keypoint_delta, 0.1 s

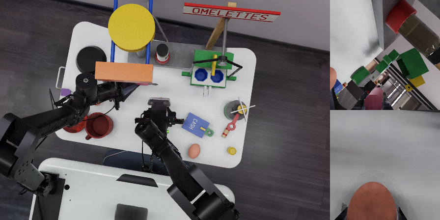R -22 977 61, 3 71 71, 100 -1 -3, 42. L -103 896 138, 86 40 32, 7 -70 71, 15. Camera 999, 0 100 5, 100 0 0

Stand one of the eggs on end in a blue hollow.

R500500500504499500490500501 L500500500499511490501490511
